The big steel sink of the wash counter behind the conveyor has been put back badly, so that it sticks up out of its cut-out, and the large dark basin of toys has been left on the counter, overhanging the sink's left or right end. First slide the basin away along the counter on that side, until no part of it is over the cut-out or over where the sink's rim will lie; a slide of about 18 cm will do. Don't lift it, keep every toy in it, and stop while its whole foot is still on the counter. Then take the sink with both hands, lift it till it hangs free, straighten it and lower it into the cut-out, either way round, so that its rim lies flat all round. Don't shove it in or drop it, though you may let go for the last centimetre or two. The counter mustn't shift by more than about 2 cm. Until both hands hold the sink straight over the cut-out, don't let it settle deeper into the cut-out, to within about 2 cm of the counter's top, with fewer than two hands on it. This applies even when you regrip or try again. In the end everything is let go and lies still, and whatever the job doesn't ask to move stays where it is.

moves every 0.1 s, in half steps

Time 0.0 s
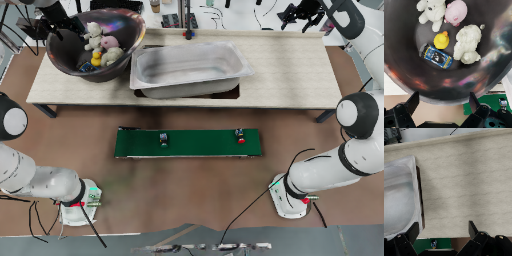C565 R607657437491599508599510492088e624615316 L374664427502600500600498494088e364616311

L512502507502500501489
L524506514504500500489
L545510529509500501482
L555514537511498502490
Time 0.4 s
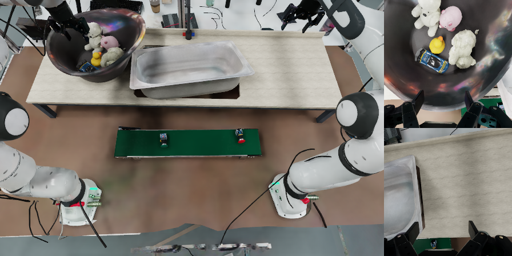C565 R607657437491599508599510492088e624615316 L381665431502600504600498494070e365616312

L547512530511498502493
L547512530511498502490
L548510533511498502490
L559514538511500502493
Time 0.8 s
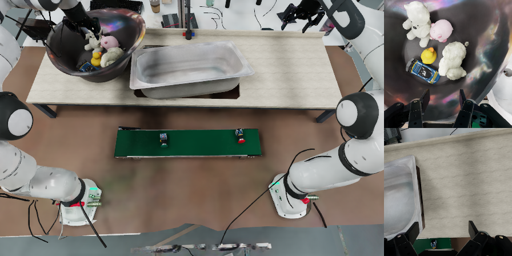C565 R607657437491599508599510492088e624615316 L390668437502599510600499495056e367617313

L560516540512500503490
L555512540512498503490
L556510535512498503490
L559512538511498502487
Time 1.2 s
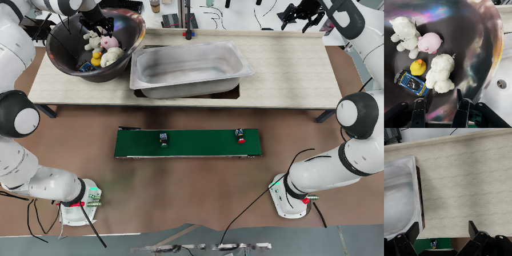C565 R607657437491599508599510492088e624615316 L404671446500598519600501495044e370619318

L557514541512498500489
L557512541511498502493
L558512539512500503489
L559510538512500503489
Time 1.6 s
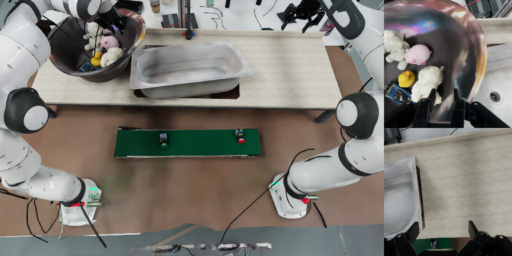C565 R607657437491599508599510492088e624615316 L417674454499596527600502496031e374622323

L556512538513498501489
L555512540512498500486
L560512540512498503490
L558510539512498503494
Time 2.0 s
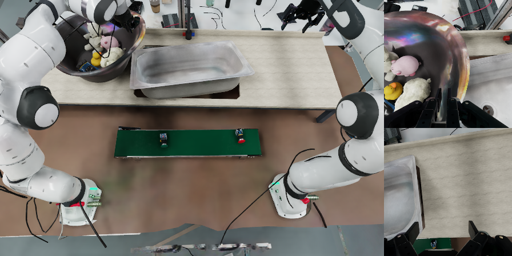C565 R607657437491599508599510492088e624615316 L429677461498593536600503497013e379626329

L558510539512498503490
L555510540512498500490
L554510539511498502493
L535506523506500501500
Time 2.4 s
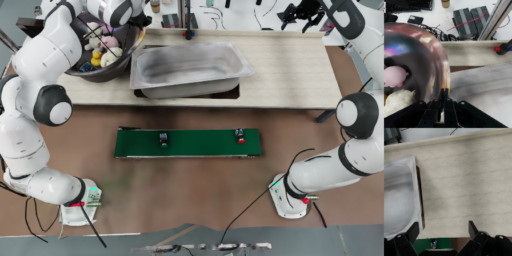C565 R607657437491599508599510492088e624615316 L440680468497591542600504498003e384632335

L527502521506500501500
L523500520507498500500
L532506524509498501490
L531508518506500501497
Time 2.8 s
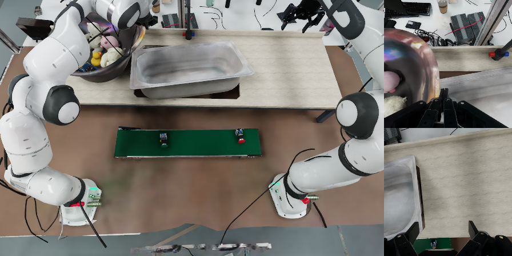C565 R607657437491599508599510492088e624615316 L445681472497589546600504498002e387635337

L519500516
L510498511502498501500
L511502509503498502500
L514502508
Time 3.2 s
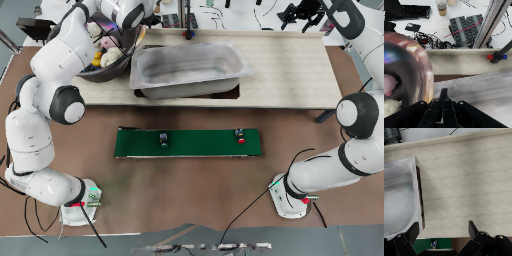C565 R607657437491599508599510492088e624615316 L449682474496588548600505499000e389638340

L513500510
L510500511503500499500
L511500509
L507498504
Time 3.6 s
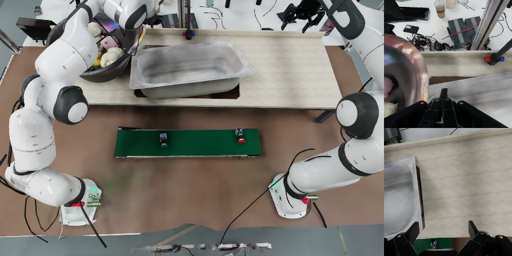C565 R607657437491599508599510492088e624615316 L451682476497587549600505499000e391641341

hold
hold
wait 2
L497512498
L493524496
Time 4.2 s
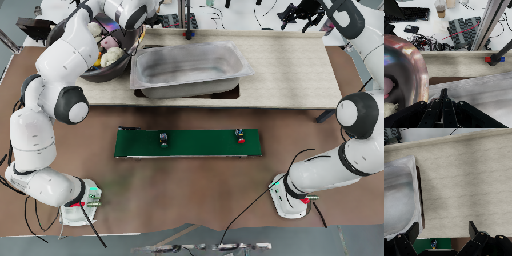C565 R607657437491599508599510492088e624615316 L451683476496587549600505499000e391641341

L489542491499500502500
L483550490496502502500
L478538489
L476522493
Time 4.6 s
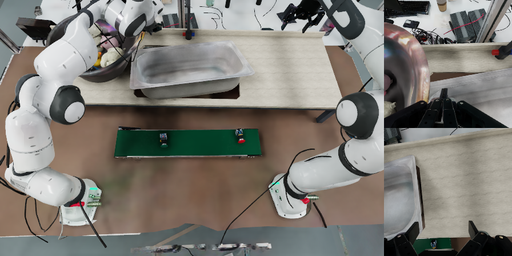C565 R607657437491599508599510492088e624615316 L447692474495588547600507498000e389638339

L472504493
L470500492
L463500492
L452500490
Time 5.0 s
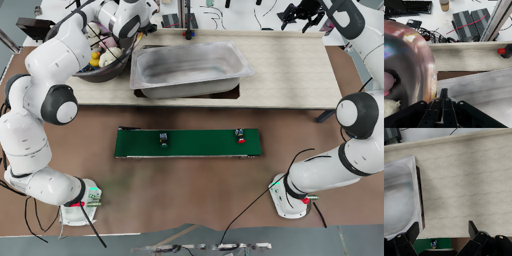C565 R607657437491599508599510492088e624615316 L441692473495588548600506498000e385634336

L438498491
L432498490
L428500488
L427502487
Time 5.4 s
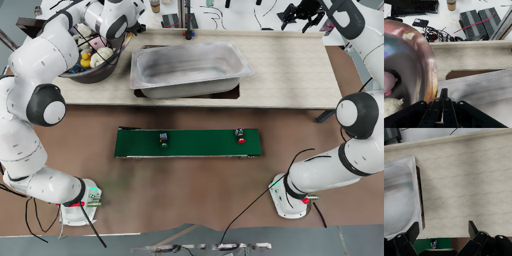C565 R607657437491599508599510492088e624615316 L428691471495588548600506498000e380628332

L452502490
L454502491
L454502491
L445502491
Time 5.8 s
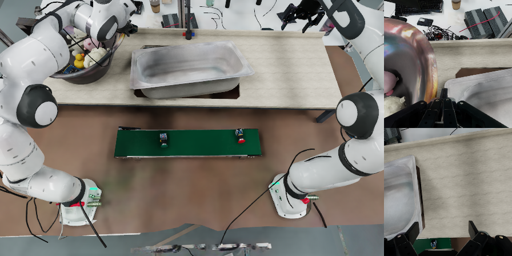C565 R607657437491599508599510492088e624615316 L418691470495588548600506498000e376625328

L451500492
L470502492
L473502491
L471502494
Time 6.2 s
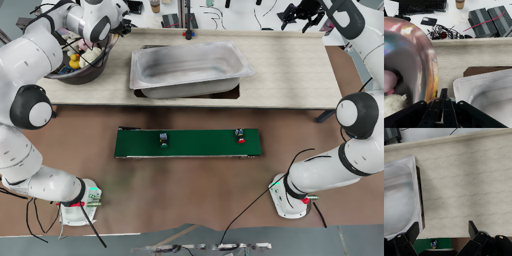C565 R607657437491599508599510492088e624615316 L412691469495588548600506498000e374623326

L474502496
L483502497
L484502495
L481502496
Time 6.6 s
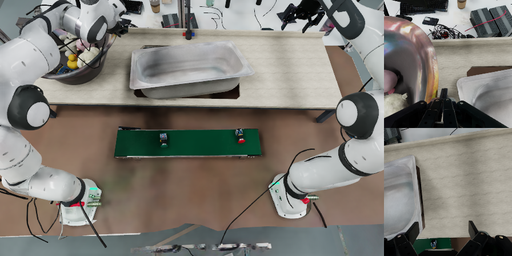C565 R607657437491599508599510492088e624615316 L409691469495588548600506498000e373622325

L480502495
L481502496
L489502496
L493502496
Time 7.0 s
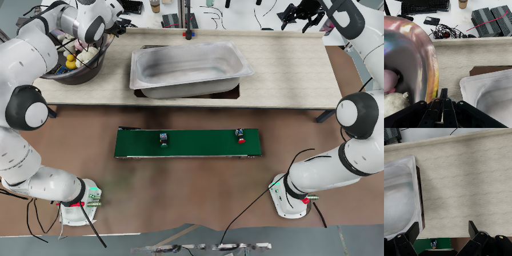C565 R607657437491599508599510492088e624615316 L407691468495588548600506498000e372622324

L495502497
L495502497
L495502497
L497502498
L497502498
hold
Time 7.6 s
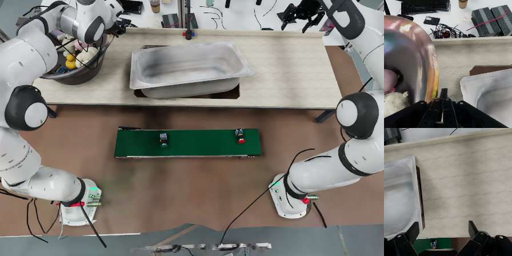C565 R607657437491599508599510492088e624615316 L406691468496588548600506498000e372622323

hold
hold
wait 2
R492508505 L508502491
R483518509498498499500 L514504480
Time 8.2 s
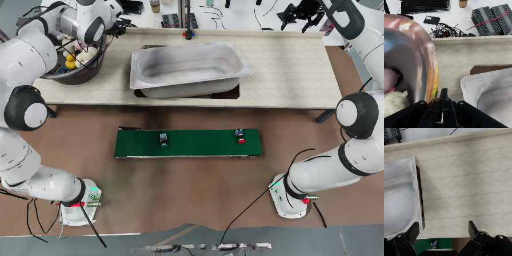C565 R606658437491599508599510492088e623616316 L406692467496588547600506498000e372621323

R465536519497494498493 L527506467496498500514
R457546526495492497493 L535506460492496498512
R469534521498494496494 L528504472494498499508
R472530520498496496500 L522504478489496498511
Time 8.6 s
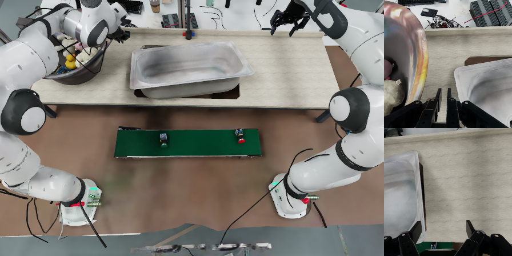C565 R599666441492600504600508497080e622617322 L411693461496590544600506499013e372620320

R465532519498494496500 L519508476481494496511
R459540522497494498500 L525506478479494497512
R459546527497494498493 L524504484480496498514
R461540526498494496493 L521508480477494496512
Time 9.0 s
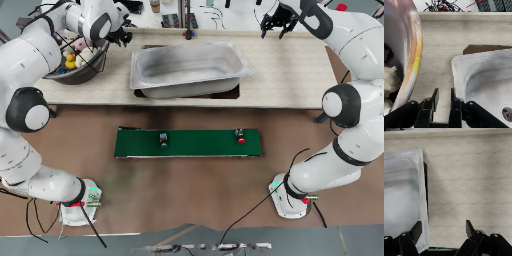C565 R591674445493600502600507501076e619621328 L414696455496596529600504503028e374622324

R462536521498492496494 L522506483479494497512
R460542525496494495500 L521504484479494497516
R461542526495494497500 L523508481477494496512
R462538524497494498500 L522506483479494497508
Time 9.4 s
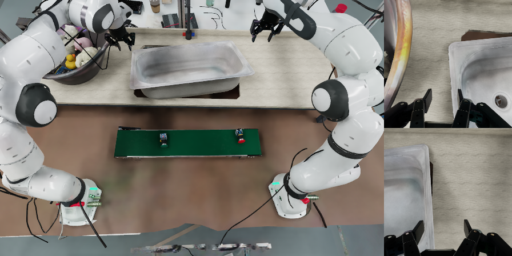C565 R584682450495600499600505506073e616625335 L417697451497599514600502507048e375626329

R459540522498494496492 L521504484479494497512
R461540523498494496492 L524506479477492496512
R461538523495494497494 L523506481479492497508
R463542522495494497500 L521508484480494498505
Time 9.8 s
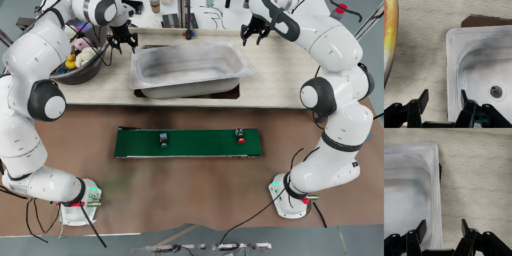C565 R574693455498600495599503511066e611632344 L420700447499600497599501512060e378632337

R472536520497494498500 L520508482480494498505
R472532516498494496500 L518508485483494497500
R480520509 L513504494489498498500
R489518503 L512506491494498499500
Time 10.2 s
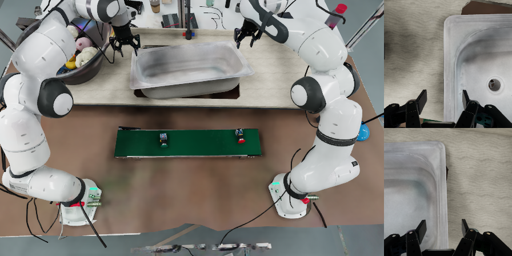C565 R569699457499600494599501514066e608638350 L422702444501599487599501515065e379636342

R496516500500498500500 L511510490494498499500
R494520499 L509514489
R493520500 L509512493496498500500
R495514501 L509508493
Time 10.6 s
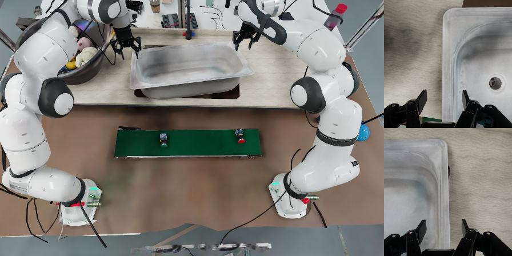C565 R567703457499600493599502515066e608638349 L423704442501599483599502516065e379637342

R497510501 L508506495
R498510499 L507508497
R498512496 L507510497
R499514495 L506512494
